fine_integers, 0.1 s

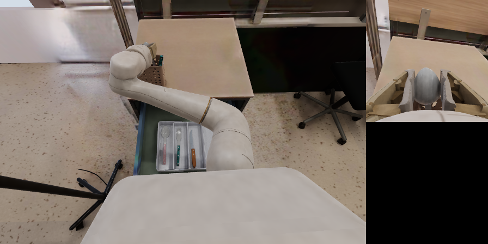R 792 141 965, 93 -22 -31, -16 -97 20, 37. Camera 171 29 1454, 46 -3 -89, -6 -100 0
79199,14148,96473,23550,-154,16618,3658

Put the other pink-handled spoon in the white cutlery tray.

78700,14327,99767,23377,-75,17114,0
